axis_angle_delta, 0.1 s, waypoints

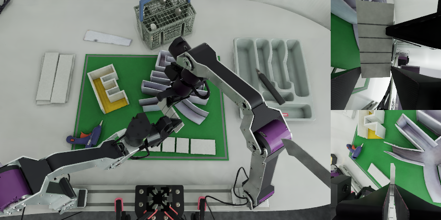R 290 -33 141, -22 37 -90, 47 -77 -43, 7. L 222 -50 123, 46 -77 -43, 22 -37 90, 54. Camera 0 -6 861, 35 -2 -94, -1 -100 1

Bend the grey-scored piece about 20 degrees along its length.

right position: 0.2 -0.2 -0.1; rotation: -0.19 0.35 -0.92 5.4; gripper: 0.0
left position: 0.0 0.0 0.0; rotation: -0.35 -0.14 0.93 0.5; gripper: 1.3
